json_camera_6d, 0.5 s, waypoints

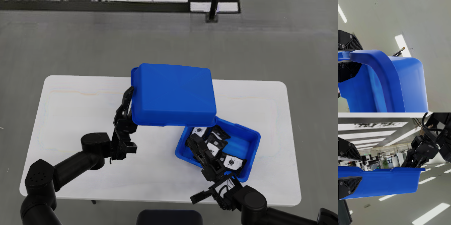R 84 95 1124, -54 -81 23, 24 -41 -88, 29. L -125 -80 1125, 29 -91 -30, 88 13 45, 14. Camera 1341, 0 -42 -91
{"right": {"position": [0.084, 0.095, 1.124], "rotation": [-0.807, 0.415, -0.420, 0.244, -0.413, -0.877], "gripper": 0.029}, "left": {"position": [-0.125, -0.080, 1.125], "rotation": [0.367, 0.394, -0.843, 0.884, 0.134, 0.448], "gripper": 0.014}}

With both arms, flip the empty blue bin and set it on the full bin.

{"right": {"position": [0.082, 0.061, 1.141], "rotation": [-0.800, 0.421, -0.427, 0.253, -0.409, -0.877], "gripper": 0.028}, "left": {"position": [-0.125, -0.080, 1.125], "rotation": [0.366, 0.393, -0.843, 0.885, 0.134, 0.447], "gripper": 0.000}}
